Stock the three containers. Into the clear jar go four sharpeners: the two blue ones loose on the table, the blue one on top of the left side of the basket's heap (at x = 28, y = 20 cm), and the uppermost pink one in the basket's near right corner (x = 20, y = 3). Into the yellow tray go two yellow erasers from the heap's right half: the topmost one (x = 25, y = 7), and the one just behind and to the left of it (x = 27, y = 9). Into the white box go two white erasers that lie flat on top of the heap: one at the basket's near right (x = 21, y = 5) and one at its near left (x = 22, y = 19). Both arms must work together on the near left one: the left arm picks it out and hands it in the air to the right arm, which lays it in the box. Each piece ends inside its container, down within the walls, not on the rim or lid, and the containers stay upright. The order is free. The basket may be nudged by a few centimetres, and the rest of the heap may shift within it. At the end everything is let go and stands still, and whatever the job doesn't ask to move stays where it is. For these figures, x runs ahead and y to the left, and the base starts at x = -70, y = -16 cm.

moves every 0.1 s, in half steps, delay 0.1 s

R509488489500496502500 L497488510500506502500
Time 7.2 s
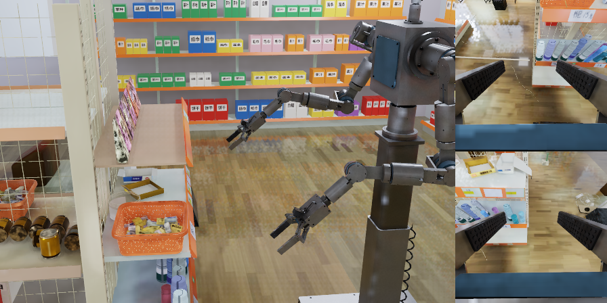C520 R501694811425566495491497600093e647648827 L537710608427568490487500599092e681651618 E500541

R519474472498490504500 L492476523502510502500
R535452453497482506493 L488456543504520504495
R548436436497478508493 L482438559503528508495
R557426427495474508489 L479426570503532510490
R559418425493472507494 L479422574503536510493
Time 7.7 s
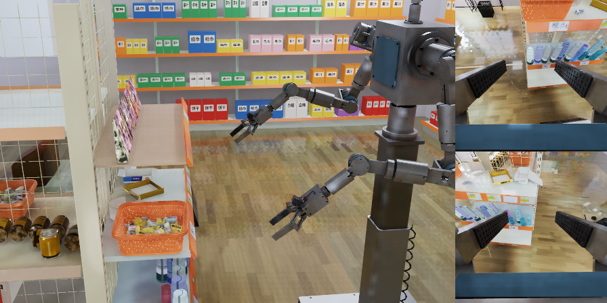C520 R510679799423561481475499597084e652648832 L535698620423564507507498600086e680648607 E500541

R559418425493472509491 L479418574503536510490
R559424427495472510494 L479416574503536510493
R552434437497476508492 L479416578503536510490
R543444446497480506500 L477414576503536510494
R532460461498486504500 L479418572503536508491
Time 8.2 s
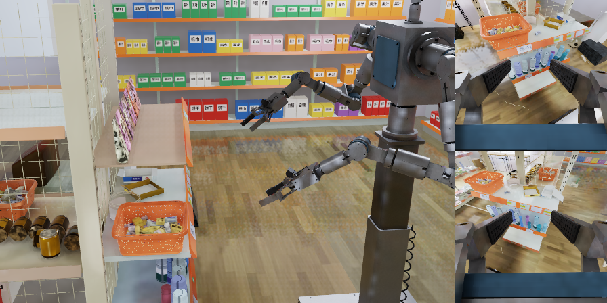C520 R524660782426554461453500588072e657647839 L529676641425556535541498591071e671640588 E500541

R521474474498492504500 L479420568503534508494
R510486483 L482432559503528508493
R503496490 L484442547503522506500
R501500494 L489460533502516504500
R501500494 L492472521502510504500
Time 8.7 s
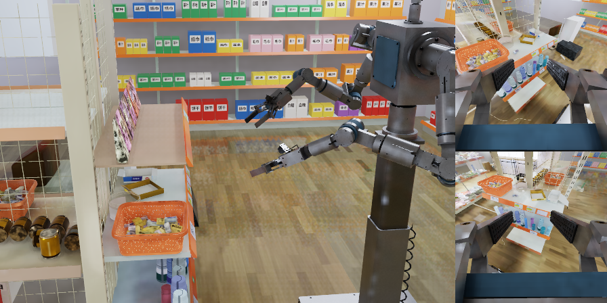C520 R527657780426553458450500587071e658647841 L526659656432551554562500578063e658629576 E500541

R503498494 L495486510
R500498496 L496494502e493490493
hold
hold
hold
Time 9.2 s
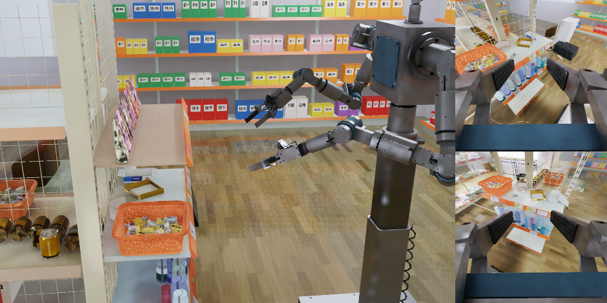C520 R527657779426552458450500587071e658648841 L526658657433550555564501577063e656627574 E500541

hold
R500514500e500514502 L498514502e496512500
R500528500e500528502 L498528502e496526500
R500536500e500534500 L500536500e498534500
R500536500e500536500 L500534500e498534500
R502536500e500536500 L500536500e498534500
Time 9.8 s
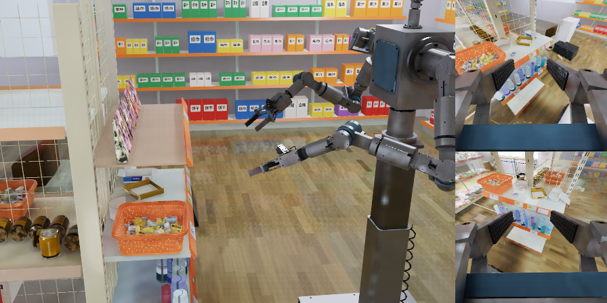C520 R527663779426553457450500587071e658653841 L525664657433550555564500577063e655632574 E500541

R500536500e500536500 L500536500e498536500
R500536500e500534500 L500536500e498536502
R500534500e500534500 L500536500e498534502
R500534500e500536500 L498536500e496534500
R500536500e500536500 L498534500e496534500
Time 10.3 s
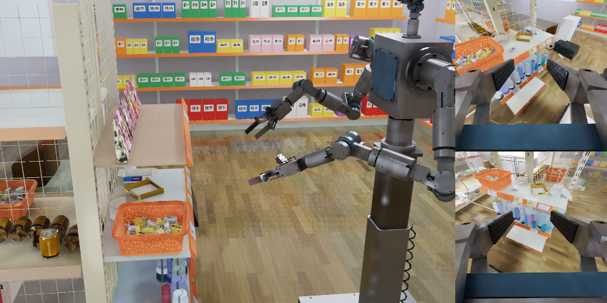C520 R527672779426553457450500587071e658661841 L525673657433550555564500577063e655640574 E500541

R500536500e500536498 L500534500e498536502
R500524500e500524500 L500524500e498524502
R500512500e500512500 L500512500e498510500
R500506500e498506500 L500506500e496506500
R500504500e498508500 L500506500e496506500
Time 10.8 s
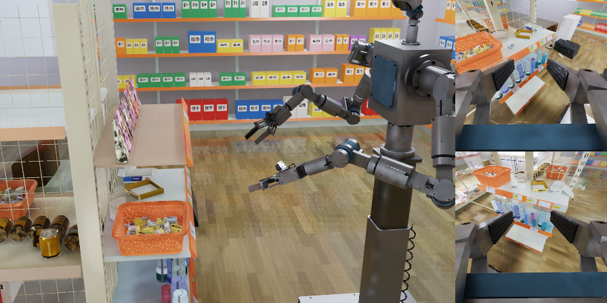C520 R527677779426553458450500587071e658666841 L525678657433550555564500577063e655645574 E500541

R500506500e496510500 L500506500e496508500
R500506500e496512502 L500506500e494508497
R500506502e498510500 L498508500e496508500
R500506500e498506500 L498504500e496506500
R502506498e498508500 L500504500e496506500
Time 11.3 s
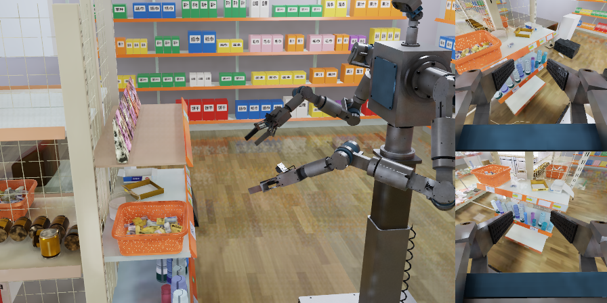C520 R527678779426553458450499587071e658668841 L525679657433550555564500577063e656647574 E500541

R502506500e496510500 L500506500e496508498
R500506500e496512502 L500506502e494508497
R498506500e496508500 L498508500e496508500
R500506500e498506500 L500504500e498506502
R500506500e498508500 L500504500e498506500
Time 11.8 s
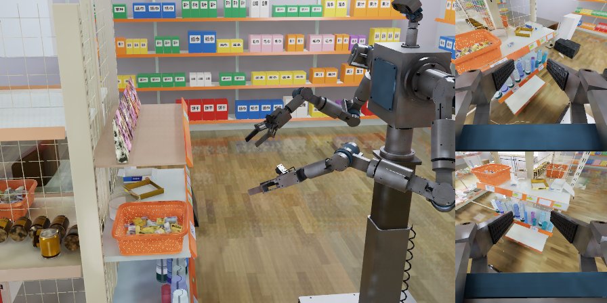C520 R527679779426553458450500587071e659669841 L525680657433550555564500577063e655648574 E500541

R500506500e496510500 L500506500e496506498
R500506500e496512502 L500506500e496508498
R500506500e498508500 L498508500e496508500
R500506500e498506500 L500506502e496506500
R500504500e498506500 L500504500e496504500
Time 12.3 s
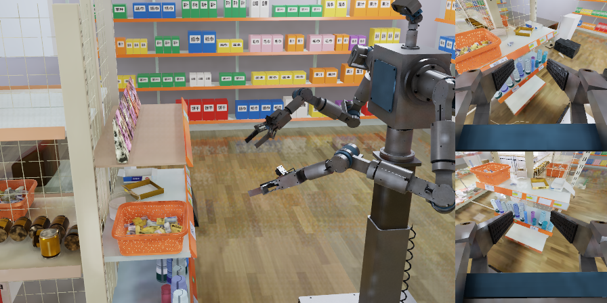C520 R527681779426553458450500587071e658670841 L525681657433550555564500577063e655649573 E500541

Re496506500 Le496504500
Re496506502 Le496504500
Re496506502 Le496502498
Re496506500 Le496502498
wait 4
B503504500
B507507500
B510511500
B513514500
B514515500
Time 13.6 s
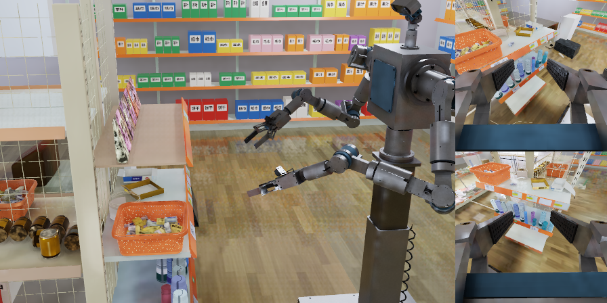C520 R526681777426553458450500587071e657670839 L524681655433550555564500577063e654649572 E500541

B514515500
B514514500
B514514500
B513514500
B513514500
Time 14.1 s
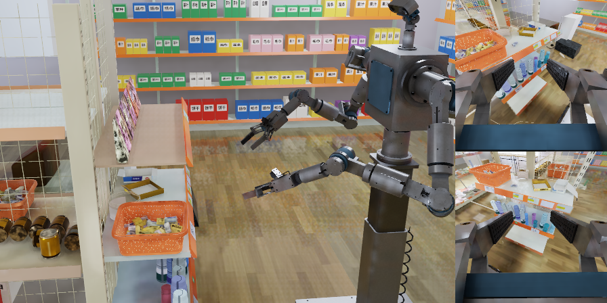C520 R522681772426553458450500587071e653670834 L520681650433550555564500577063e650649567 E500541

B513515500
B514515500
B514515500
B514515500
B514514500
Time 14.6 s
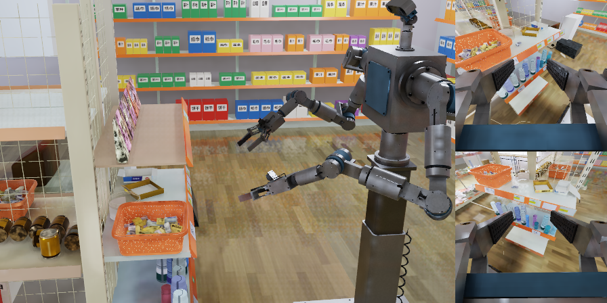C520 R518681767426553458450500587071e649670829 L516681645433550555564500577063e646649562 E500541

B514514500
B514514500
B513515500
B513515500
B513515500
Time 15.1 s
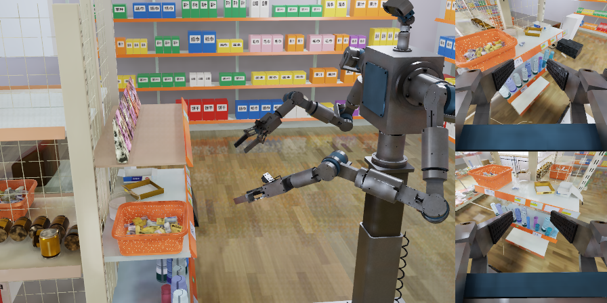C520 R514681763426553458450500587071e645670825 L512681640433550555564500577063e642649557 E500541

B514514500
B514514500
B514514500
B514515500
B514515500
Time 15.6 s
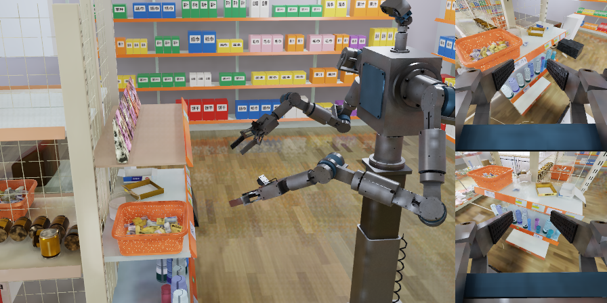C520 R510681758426553458450500587071e641670820 L508681636433550555564500577063e638649553 E500541

B514515500
B514515500
B514514500
B513514500
B513514500
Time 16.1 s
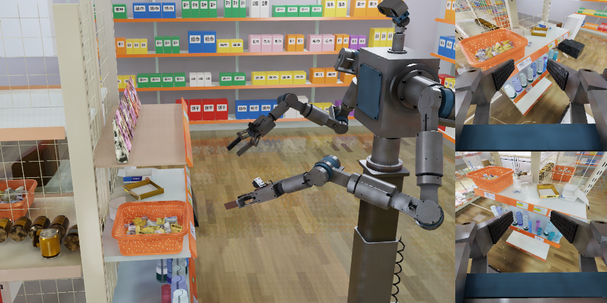C520 R506681753426553458450500587071e637670815 L504681631433550555564500577063e634649548 E500541

B513515500
B514515500
B514515500
B514515500
B514514500
